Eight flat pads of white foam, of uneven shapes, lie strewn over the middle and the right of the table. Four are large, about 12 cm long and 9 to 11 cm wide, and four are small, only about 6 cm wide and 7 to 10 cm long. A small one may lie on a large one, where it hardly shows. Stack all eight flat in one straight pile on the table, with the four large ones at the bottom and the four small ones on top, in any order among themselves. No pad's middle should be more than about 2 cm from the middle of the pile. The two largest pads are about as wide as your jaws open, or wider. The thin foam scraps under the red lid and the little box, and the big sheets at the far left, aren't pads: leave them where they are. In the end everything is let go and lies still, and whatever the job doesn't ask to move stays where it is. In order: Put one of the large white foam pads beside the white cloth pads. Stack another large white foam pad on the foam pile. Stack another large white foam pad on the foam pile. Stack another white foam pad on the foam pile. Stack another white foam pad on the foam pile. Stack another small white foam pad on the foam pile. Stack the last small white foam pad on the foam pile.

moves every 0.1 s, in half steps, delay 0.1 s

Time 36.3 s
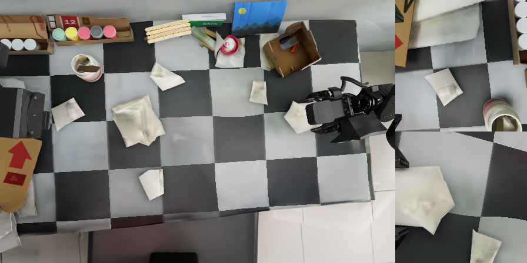C586 R595713262472596494480500598073e623601207 L420689258500600500600500490104e387607199

R497484504
R499494504
hold
hold
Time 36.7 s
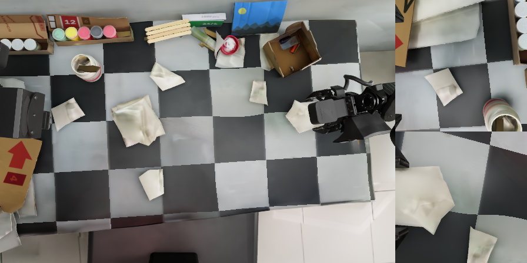C586 R595711263472596494480500598073e624599206 L420689258500600500600500490104e387607199

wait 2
R484498502500504500490
R468498499500508500490
R442496498502512502490
R430496496500516502490
R426498491500514502490
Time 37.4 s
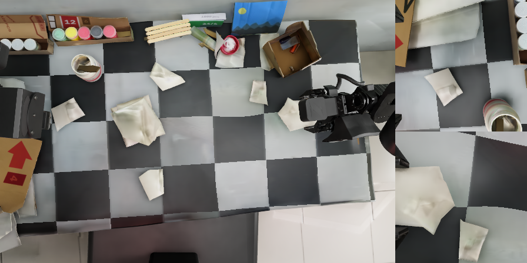C586 R586711263471596497489500599073e624599206 L420689258500600500600500490104e387607199

R424498493500514500490
R421500491500516502490
R416498492500516502490
R445500492498510502490
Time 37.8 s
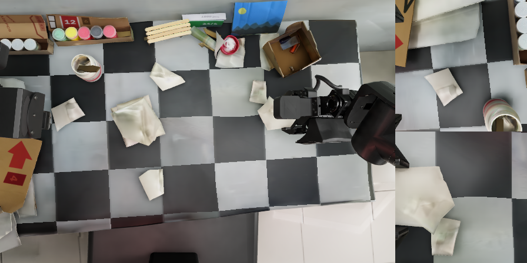C586 R572711262471596501502500600073e623601207 L420689258500600500600500490104e387607199

R442498494500510502490
R436500495500514500490
R415498490500514502486
R440498493500510502486e484530502
